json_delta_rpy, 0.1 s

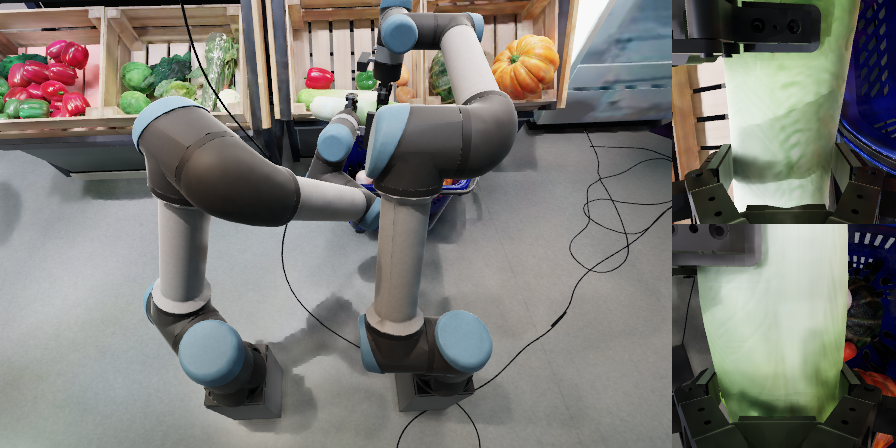R 648 -155 533, -28 7 -96, 93 -23 -29, 72. L 644 -72 545, 86 -21 -46, -44 11 -89, 66. Camera -200 4 1271, 54 -1 -84, -4 -100 -1

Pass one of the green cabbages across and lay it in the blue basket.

{"right": {"grip": 0.37}, "left": {"grip": 1.00}}
